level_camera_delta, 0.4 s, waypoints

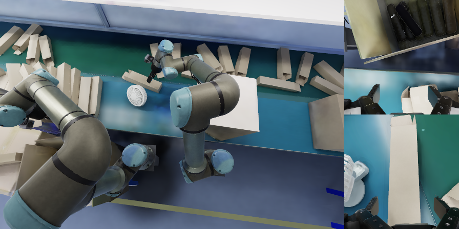R -139 875 592, -37 93 1, 40 16 90, 88. L -568 738 232, 26 97 -1, -96 26 13, 78. Camera 972, 1 94 34, 100 -1 0

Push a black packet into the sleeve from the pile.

R500500500500499500500 L470530380503465496499
